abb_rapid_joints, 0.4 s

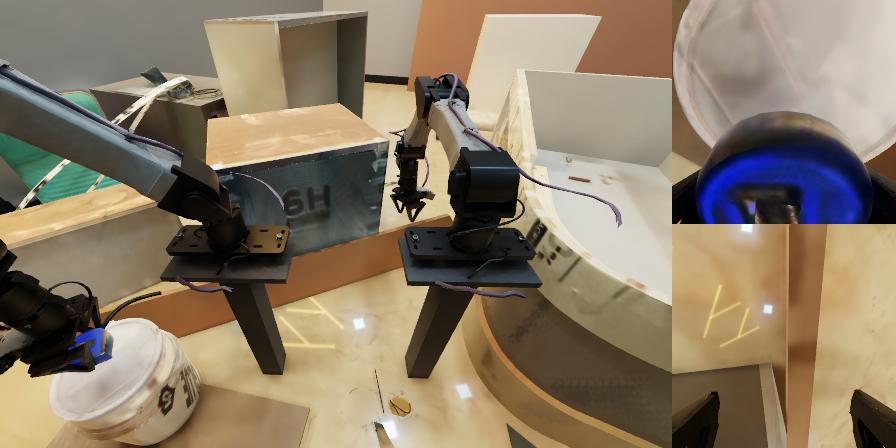R joints 0 172 115 -43 4 67, 424 -217 218, -17 -7 -98, -91 -38 19, 69. L joints 114 133 55 -15 0 -5, -117 474 318, 2 -6 -100, 88 48 -1, 71. Camera -329 4 802, 77 3 -64, 3 -100 -1
T_ROB_R: MoveAbsJ [-0.1,172.3,115.1,-42.7,4.2,67.5], vmax, fine, tool0;
T_ROB_R: g_MoveTo 68.6;
T_ROB_L: MoveAbsJ [113.5,133.1,54.7,-15.1,0.2,-5.5], vmax, fine, tool0;
T_ROB_L: g_MoveTo 71.4;

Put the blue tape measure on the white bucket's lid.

T_ROB_R: MoveAbsJ [-0.2,172.2,114.7,-42.9,4.3,67.5], vmax, fine, tool0;
T_ROB_R: g_MoveTo 67.5;
T_ROB_L: MoveAbsJ [114.7,140.0,57.0,-7.8,0.2,-6.8], vmax, fine, tool0;
T_ROB_L: g_MoveTo 31.1;
